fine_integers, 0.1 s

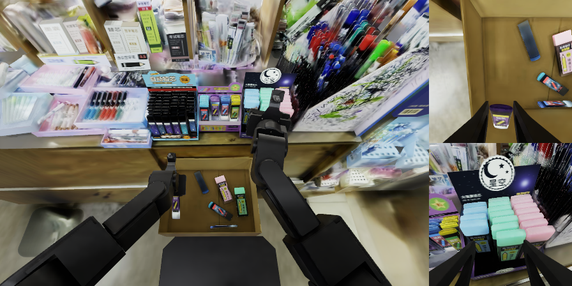R 579 -129 442, 91 -19 -37, -20 -98 -1, 57. L 426 169 195, 17 1 -99, 1 -100 -1, 29. Base. Camera 218 25 882, 50 0 -86, 0 -100 0
57875,-12895,44161,25023,-2631,16934,5740,42578,16909,19466,-31245,-105,-2678,2927,0,0,0

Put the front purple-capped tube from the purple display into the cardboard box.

57935,-12919,44201,24949,-2622,17009,5790,42733,16754,18992,-31259,70,-2838,2369,-29,-4,5
